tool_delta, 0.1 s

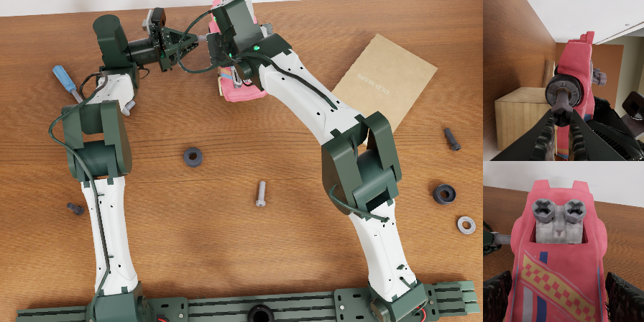R -16 742 541, -12 71 70, 98 -1 19, 88. L -123 787 574, 96 2 27, 2 -100 2, 18. Camera 886, -1 94 33, 100 1 0

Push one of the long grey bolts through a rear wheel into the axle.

R496501501499498500486 L500500507500500500498
